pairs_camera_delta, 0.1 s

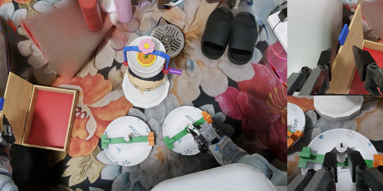R 165 112 1320, -48 -35 80, 73 -67 14, 15. L -446 70 1184, -26 -60 76, 96 -21 17, 29. Camera 1436, 0 -21 -98

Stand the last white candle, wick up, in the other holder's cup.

R: position x=-1 y=+2 z=+6 rotation rx=-0.1 ry=-0.1 rz=-0.1 grip=-15 | L: grip=+1
